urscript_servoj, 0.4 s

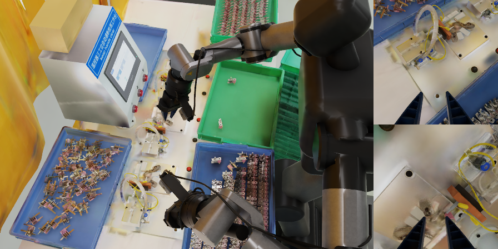R joints -56 -31 37 -72 133 -83 -8, 496 -123 54, 19 10 -98, 68 71 20, 25. L joints -1 69 4 -121 -103 -60 -80, 390 290 172, 51 -35 -79, -57 -82 0, 28. Camera 271 727 1192, 11 -58 -80, -98 -18 0
servoj([-0.9784, -0.5325, 0.6531, -1.2526, 2.3222, -1.4399, -0.1351]) # right
rq_move(193) # right
servoj([-0.0112, 1.2097, 0.0705, -2.1088, -1.8045, -1.0415, -1.4009]) # left
rq_move(183) # left

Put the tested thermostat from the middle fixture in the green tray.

servoj([-1.1922, -0.4657, 0.8422, -1.0819, 2.3959, -1.4507, -0.3624]) # right
rq_move(195) # right
rq_move(181) # left
